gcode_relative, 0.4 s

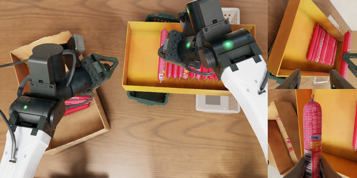R 379 -18 237, 23 57 -79, -9 -79 -60, 16. L 342 116 253, 54 -58 -61, 19 -62 76, 36. Camera 144 -3 875, 21 9 -97, 2 -100 -9

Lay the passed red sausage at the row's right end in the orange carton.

T1 G91 G1 X0.6 Y-37.1 Z-2.5 A-4.5 B-1.4 C-0.4 S9.8
T2 G91 G1 X5.3 Y21.1 Z-10.3 A1.6 B0.6 C10.2 S35.8
